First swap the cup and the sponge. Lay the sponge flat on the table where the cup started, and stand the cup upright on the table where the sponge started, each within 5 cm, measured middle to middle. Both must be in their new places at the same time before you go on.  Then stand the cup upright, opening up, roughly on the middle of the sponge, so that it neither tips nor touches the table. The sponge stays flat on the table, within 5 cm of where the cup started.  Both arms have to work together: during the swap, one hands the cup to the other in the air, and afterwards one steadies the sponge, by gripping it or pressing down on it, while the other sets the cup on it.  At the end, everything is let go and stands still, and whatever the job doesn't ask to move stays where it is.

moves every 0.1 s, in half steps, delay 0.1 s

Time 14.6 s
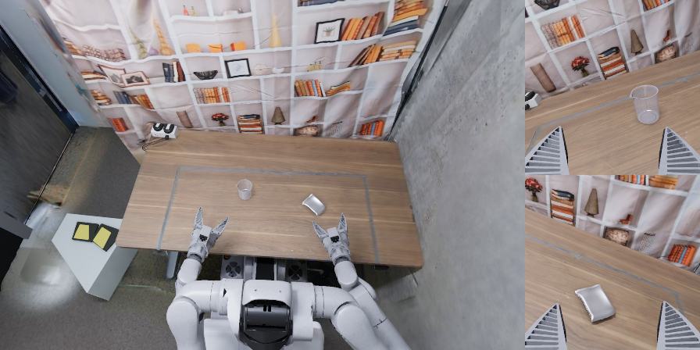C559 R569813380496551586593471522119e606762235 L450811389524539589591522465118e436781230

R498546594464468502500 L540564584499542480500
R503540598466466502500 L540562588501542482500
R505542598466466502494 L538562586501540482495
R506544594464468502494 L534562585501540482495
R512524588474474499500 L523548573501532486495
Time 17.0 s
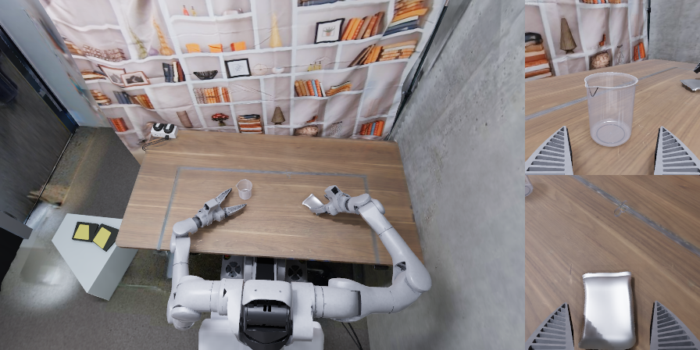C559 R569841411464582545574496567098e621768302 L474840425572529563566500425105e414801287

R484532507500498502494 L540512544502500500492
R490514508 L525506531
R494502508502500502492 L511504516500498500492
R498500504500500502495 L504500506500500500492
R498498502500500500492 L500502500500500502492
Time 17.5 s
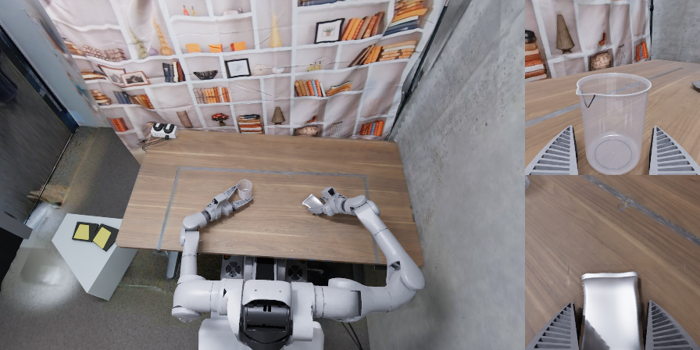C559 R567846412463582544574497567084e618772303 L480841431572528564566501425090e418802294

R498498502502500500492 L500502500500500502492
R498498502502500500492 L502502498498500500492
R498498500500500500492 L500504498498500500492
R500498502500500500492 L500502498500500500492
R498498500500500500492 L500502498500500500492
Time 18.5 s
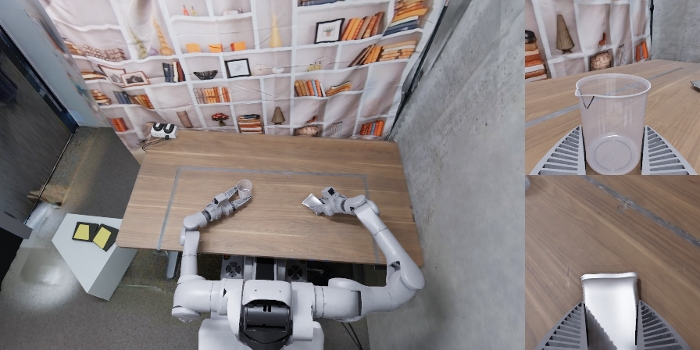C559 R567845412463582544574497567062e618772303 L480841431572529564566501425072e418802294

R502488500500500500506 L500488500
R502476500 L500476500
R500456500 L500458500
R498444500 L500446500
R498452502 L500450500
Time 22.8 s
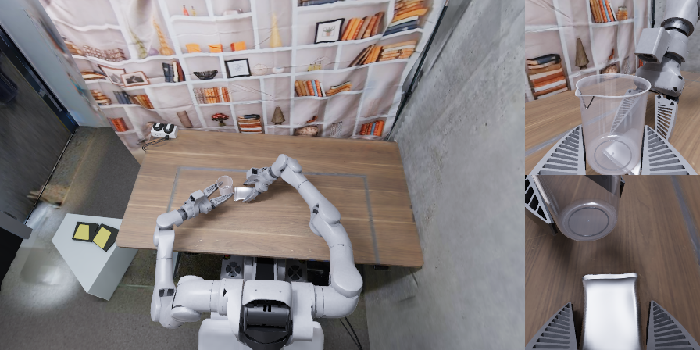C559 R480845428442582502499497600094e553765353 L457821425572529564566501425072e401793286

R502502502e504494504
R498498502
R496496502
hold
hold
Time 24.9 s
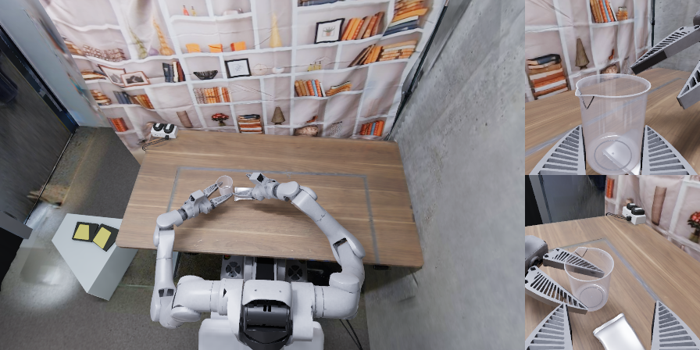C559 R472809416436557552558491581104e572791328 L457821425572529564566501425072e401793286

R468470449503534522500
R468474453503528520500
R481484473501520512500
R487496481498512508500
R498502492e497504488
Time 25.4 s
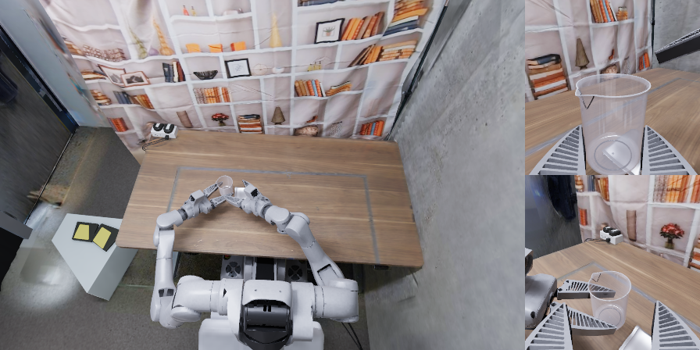C559 R465802408443547567575498566104e556802310 L457821425572529564566501425072e401793286

R500504496e508500500
R504504502
hold
hold
hold
hold
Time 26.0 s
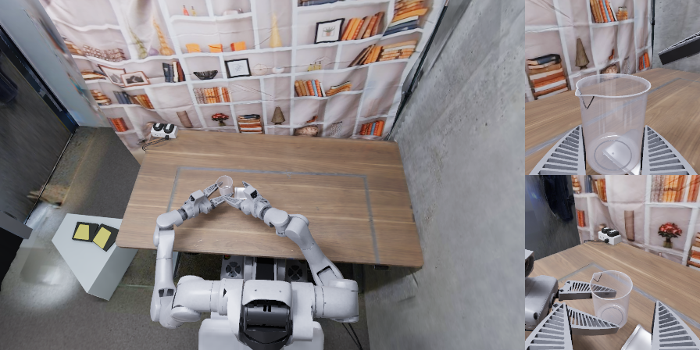C559 R465803408443547568576498565104e556803309 L457821425572529564566501425072e401793286

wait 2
R490508510
R481516521
R470526535500500498496
R462532546e512486536
R458532548502500500494e512486538
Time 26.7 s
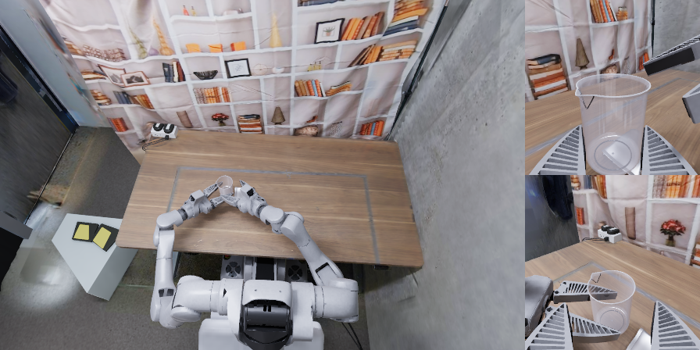C559 R458808413443547567576498565100e556802311 L457821425572529564566501425072e401793286

R466530550
R476520537
R483510523
R490502510500500500495
R496500504500500500495
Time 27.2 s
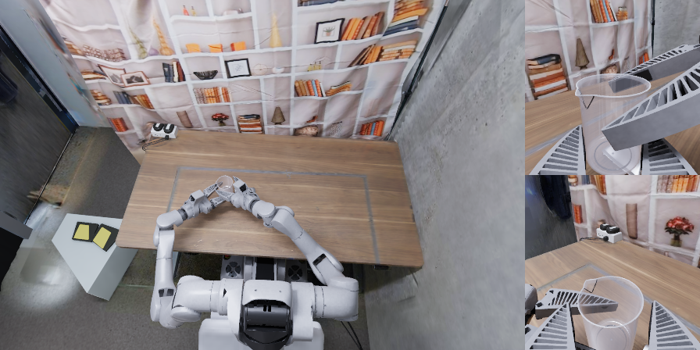C559 R453813421443547568576498565095e556799317 L457821425572529564566501425072e401793286

R498500500500500500492
R498500498500500500492
R498500498500500500492
R498500500500500500492
R500502500500500500492
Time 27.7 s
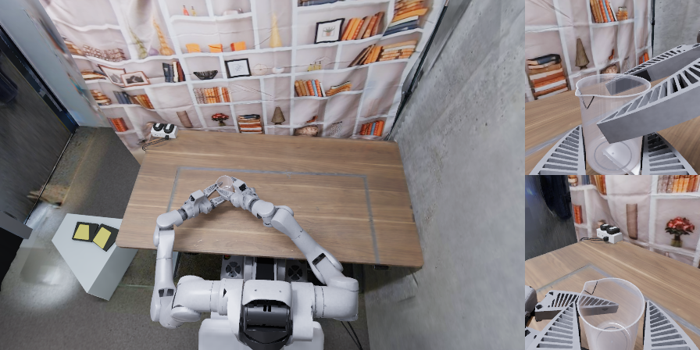C559 R453813421443547568576498565079e556799317 L457821425572529564566501425072e401793286

R500502500500500500492
R500500500500500500492
R500500500500500500495
R500500500500500500495
R500500500500500500506
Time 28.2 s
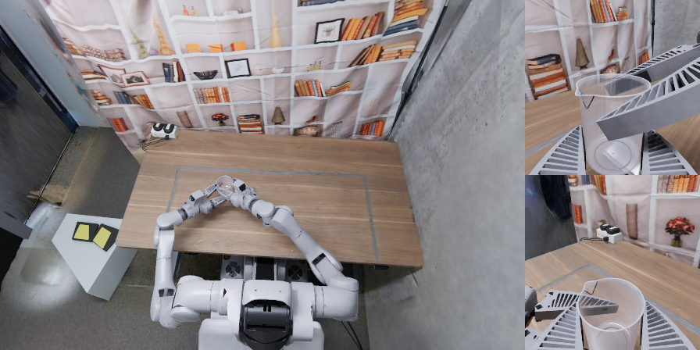C559 R453813421443547568576498565076e556799317 L457821425572529564566501425072e401793286

hold
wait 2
L500500500500500502530
L500500500500500502530
L500500500500500500519
hold
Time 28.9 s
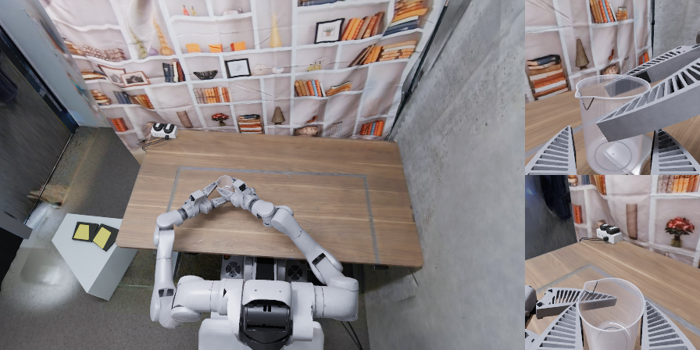C559 R453813421443547568576498565076e556799317 L457821425571529564566501425099e401793286

hold
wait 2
R523498511 L490496492
R547498522 L481494483
R589496530 L477492477498506506500
R615496529 L479494475494512510500
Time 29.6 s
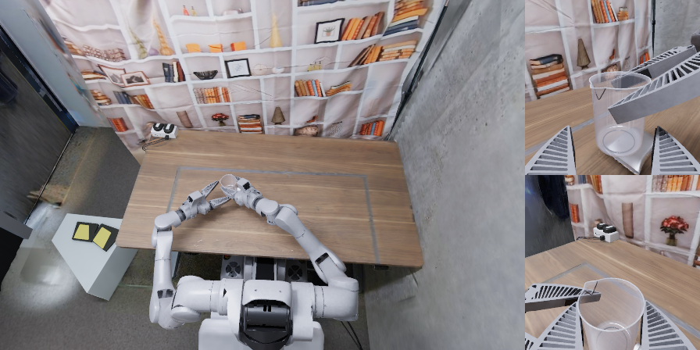C559 R459813424443547568576498565076e561799317 L455821423571530563566501425100e400791285

R635506512 L489498488493518516500
R638516488500504498500 L502502500493524520500e445444561
R637520476 L509506512491526522500e444434581
R635524470498502500500 L505506518491526524500
R637524472 L509502524493526524505
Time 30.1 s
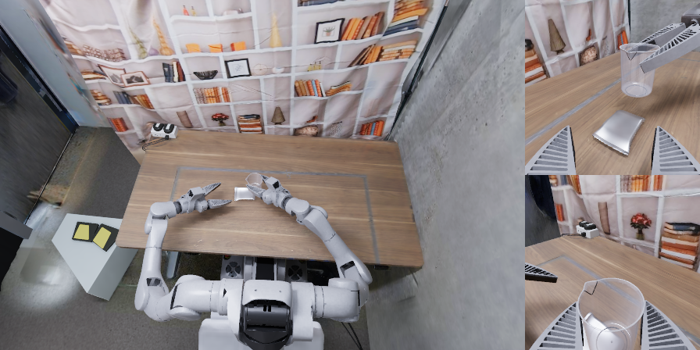C559 R495813425445546570577498563076e586797308 L456824420577547544548503412100e390779299

R635528470498504498500 L509500528493526524505
R633528468 L509496530493526524500e483424601
R629528466 L509494532495524524500e491420603
R631528466496502500500 L500488538497524526500
R635530468 L508488536495526524500
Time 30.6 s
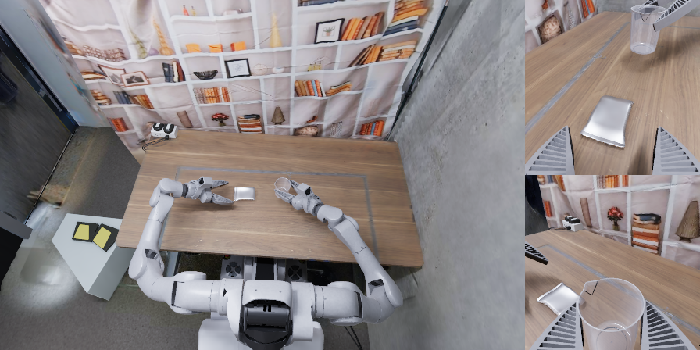C559 R529815420447545571579497561076e605789290 L461830423572567520524502403103e388765322

R631534466496504500500 L514484537497524520500
R631534468 L520482535497522518500e524416593
R627536468496504498500 L509480532499516514500
R629536472 L496468542505510512500
R581558478 L503480524502508506505
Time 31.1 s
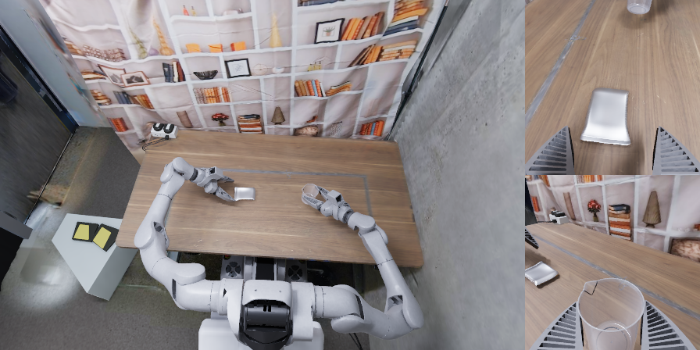C559 R561820414449546572581497559076e613782276 L464831427562578504507499400103e394751341

R538578488 L507482514500506502505e511462528
R508560496 L502486510e505468516
R504530504 L497486514
R500508506 L496488510
L498496504
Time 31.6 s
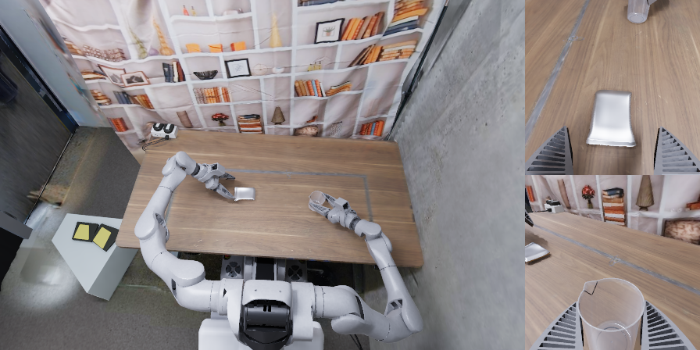C559 R566832412449547572581498559076e612783273 L464830429561579502504499400106e396745346

R502502500500502500528 L500496502
R502502500500502500528 L500496502
R500502500500500500517
hold
hold
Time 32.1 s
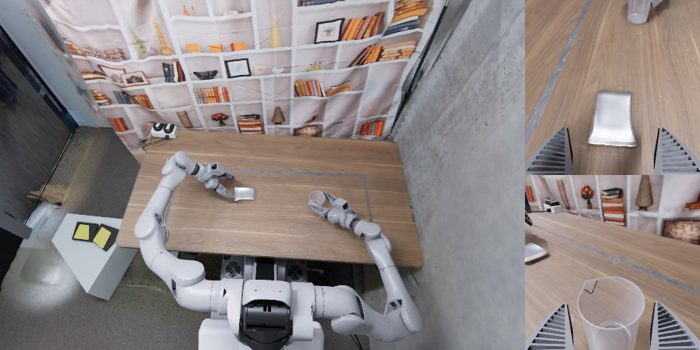C559 R566833412449547572581498558102e612783273 L464829429562579502504499400106e396745346

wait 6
R500500500500500500495
R500500500500500500495
R500500500500500500492
R500500500500500500492
R500500500500500500492
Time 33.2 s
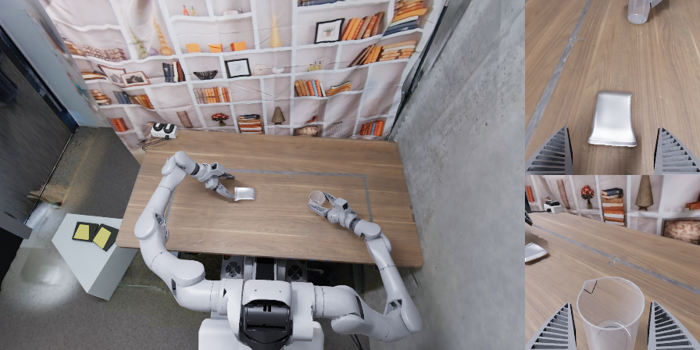C559 R566833412449547572581498559092e612783273 L464829429562579502504499400106e396745346

R500500500500500500492
R500500500500500500492
R500500500500500500492
R500500500500500500492
R500500500500500500492
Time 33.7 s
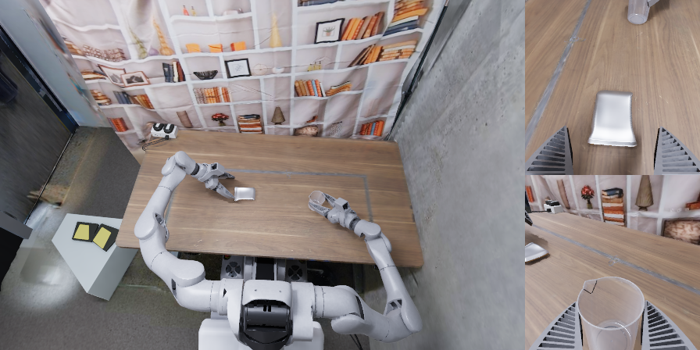C559 R566833412449547572581498559076e612783273 L464829429562579502504499400106e396745346

R500500500500500500492
R500500500500500500495
R500500500500500500495
R500492500500500500506 L506514502500500500496
R500484500 L512526501
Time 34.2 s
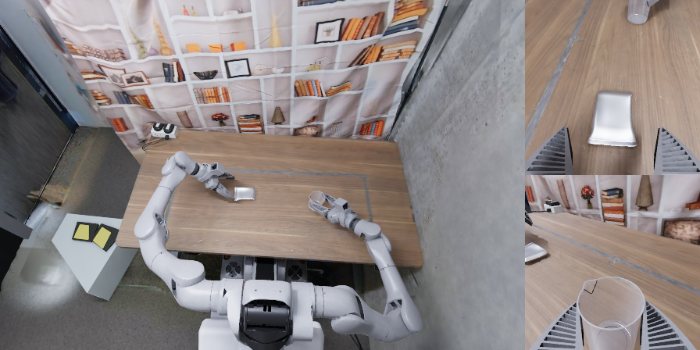C559 R566833412449547572581498559075e612783273 L465829429562579502504500400106e397746347

R500470500 L520548501500502500495
R500464496 L522564501500504502492e529510525
R500462496 L524560501498502500495e529504525
R498466496 L520536509502500500494
R498474496 L514522509
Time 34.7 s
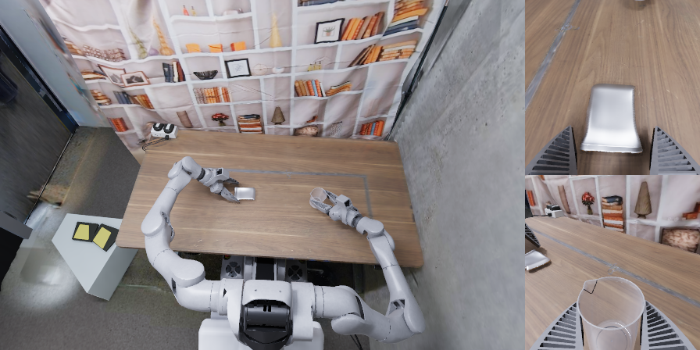C559 R566824413449546573581497559075e613781273 L470841430562579502503500400095e401748350

R498482496 L508522500
R498492498 L502516498498500500492
L500510498498500500495e506494508
L500504496498502500492
L496494504502500500492
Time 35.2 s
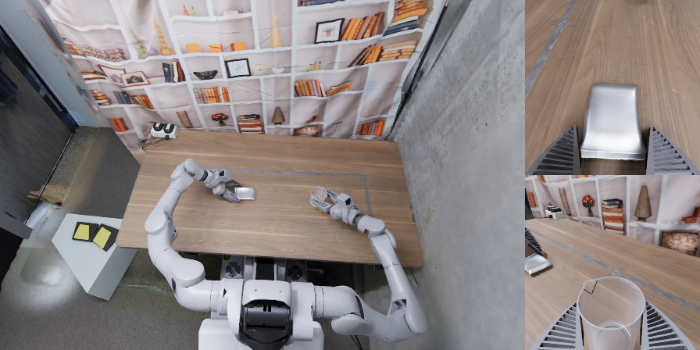C559 R566822413449547572581497559075e614780273 L471845430562579501502499400084e403748352

L498496502500500500492
L498502500500500500492
L498504498500500502492
L500502498500500502492
L498502500500500500492
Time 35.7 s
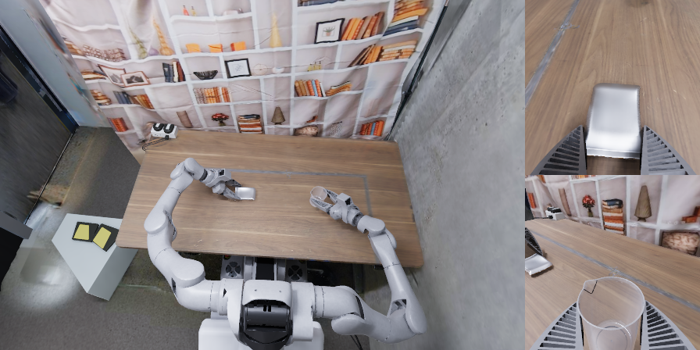C559 R566822412449547572581498559075e614780273 L471844430562579501502500400068e403748352

L498502500500500500492
L500500498500500500493
L502500498500500500495
L500500500500500500495
L500500500500500500506
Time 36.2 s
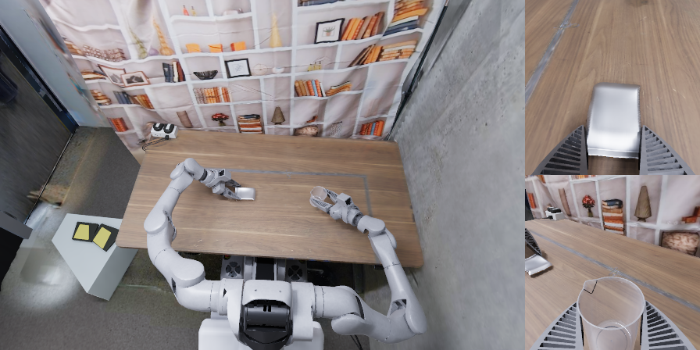C559 R566822412449547572581498559075e614780273 L471844430562579501502500400066e403748352

hold
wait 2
R490500500
R482500503
R454500506
R434498511
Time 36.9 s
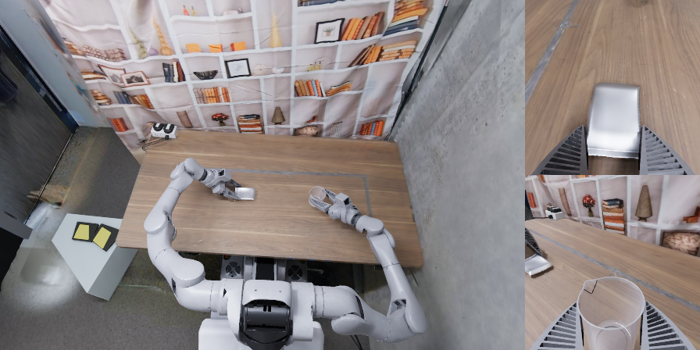C559 R562822413450547572581498558075e613781275 L471844430562579501502500400066e403748352

R401492519500496502500
R379488524
R369478530504494500500
R367476532504494500500
R372474536
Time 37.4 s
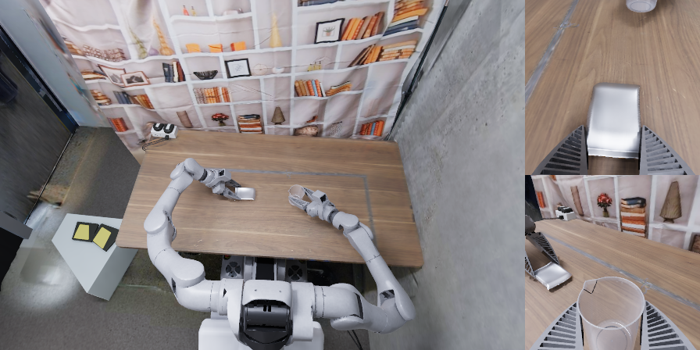C559 R536823416447548570579499561075e608787284 L471844430562579501502500400066e403748352

R372474536506496500500
R370474536506496502500
R370474536
R370476536504496500500
R367478534
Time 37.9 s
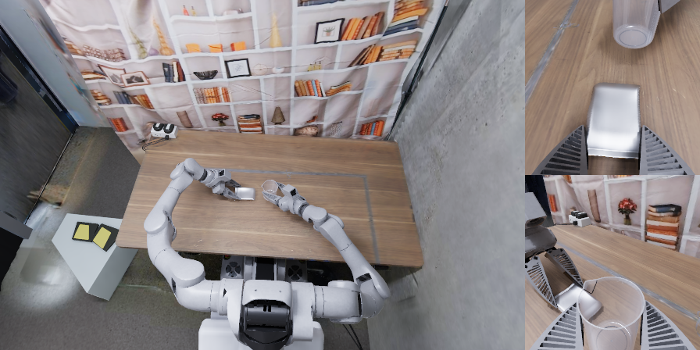C559 R500822422445548568577498564075e591796301 L471844430562579501502500400066e403748352

R372478536502498500500
R367480532502496502500
R413512526
R457542516
R486546509
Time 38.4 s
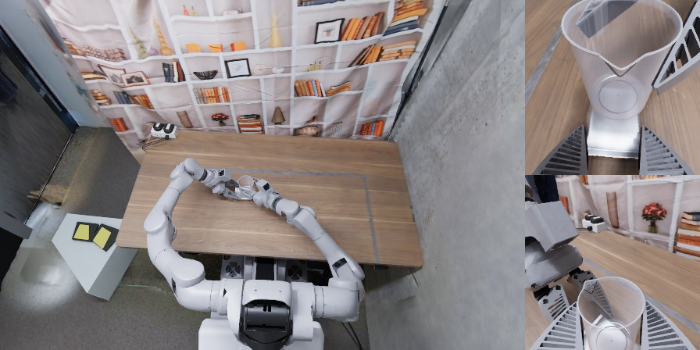C559 R477824428443547568576498565075e575799312 L471844430562579501502500400066e403748352

R494534502
R498516502
R498508500
hold
hold
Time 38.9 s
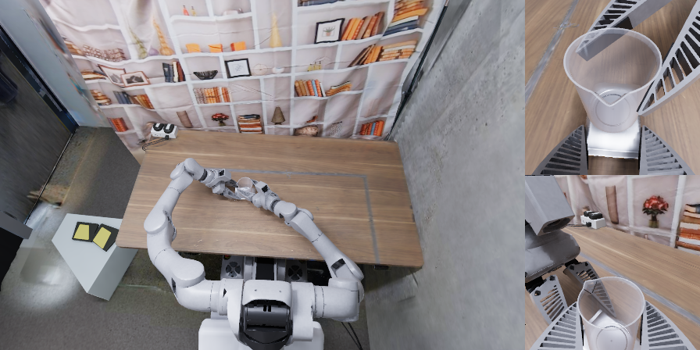C559 R476829428443547568576498565075e575800311 L471844430562579501502500400066e403748352

hold
hold
hold
R500500500500500500530
R500500500500500500530
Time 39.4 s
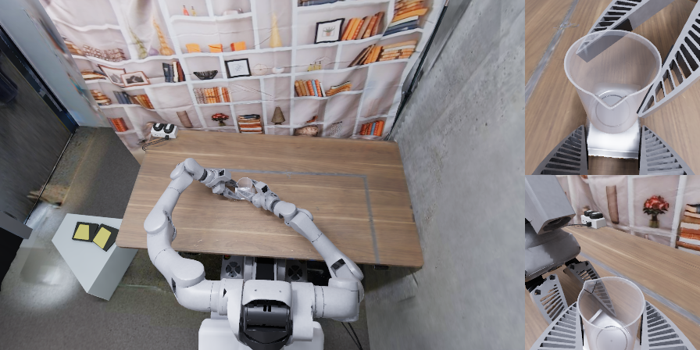C559 R476829428443547568576498565086e574800311 L471844430562579501502500400066e403748352

R500500500500500500518
hold
hold
hold
hold
L500500502500500500534
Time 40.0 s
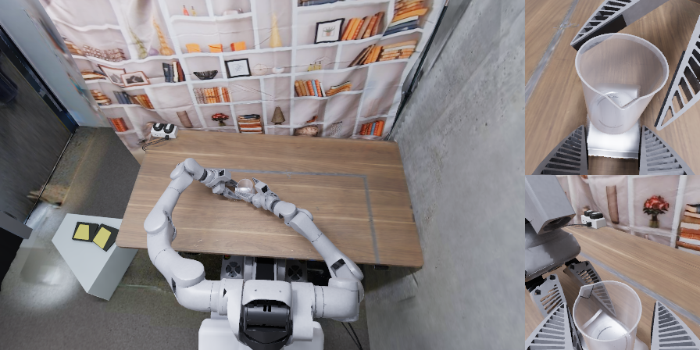C559 R476829428443547568576498565103e574800311 L471844430562579501502500400066e403748352

L500500502500500500534
L500500500500500500522
hold
hold
hold
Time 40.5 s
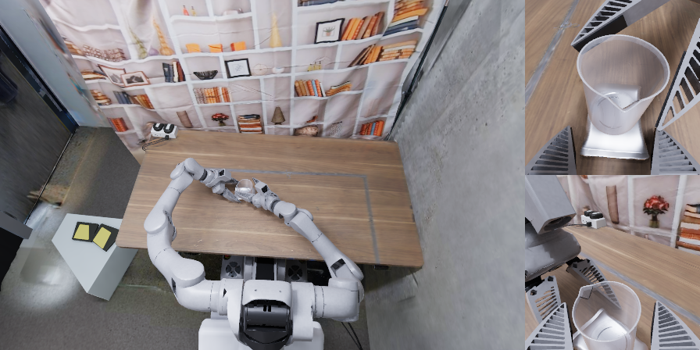C559 R476829428443547568576498565103e576800310 L471844430562579501502500400098e402747351

hold
R513490485500500500507 L490490498500500500509
R527478469500500500507 L480478499500500500509
R546464450500500500511 L466456500500500500516
R555458437498500500508 L454440502500500500513
R561450431498500498507 L448436502500498500510
R561446427 L448436502e475454489
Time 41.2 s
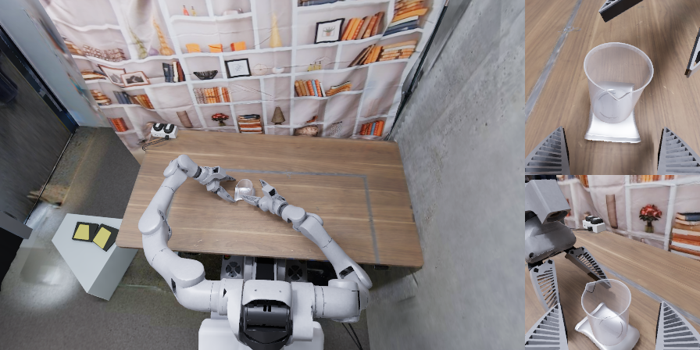C559 R487818417443546568576498565117e583800304 L462834429561579501502500400117e399743349

R545458440 L460450500e484456495
R530474455 L468456507
R515488475 L486472507
R506498490 L496490502
L502496500
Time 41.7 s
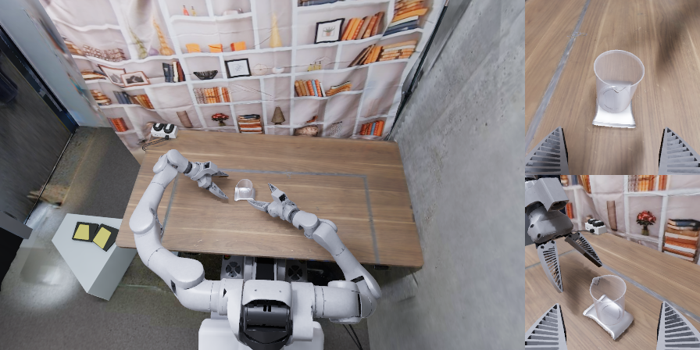C559 R494811409443547568576498565119e588799299 L456827429561579502503500400118e395737348

hold
hold
hold
hold
hold
hold
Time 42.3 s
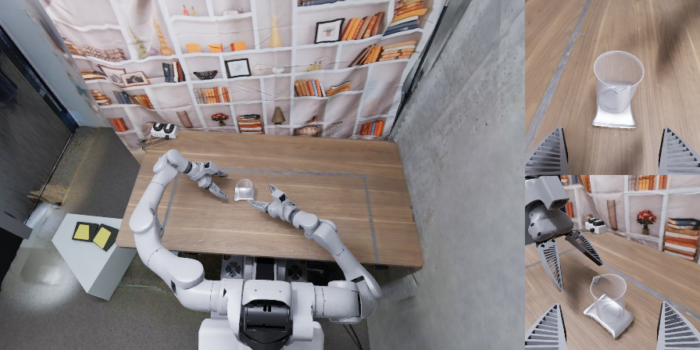C559 R494811408443547568576498565119e588799299 L456827429561579502503500400118e395737348

hold
hold
hold
hold
hold
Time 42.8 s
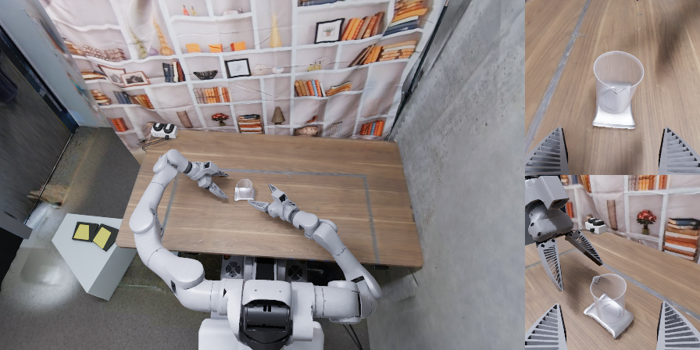C559 R494811408443547568576498565119e588799299 L456827429561579501503500400118e395737348

hold
hold
hold
hold
hold
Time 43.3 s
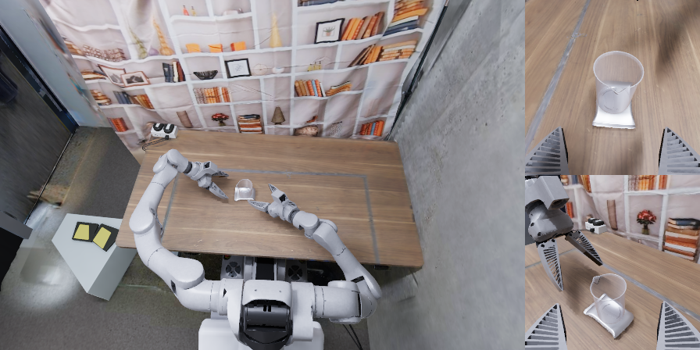C559 R494811408443547568576498565119e588799299 L456827429561579501503500400118e395737348

done
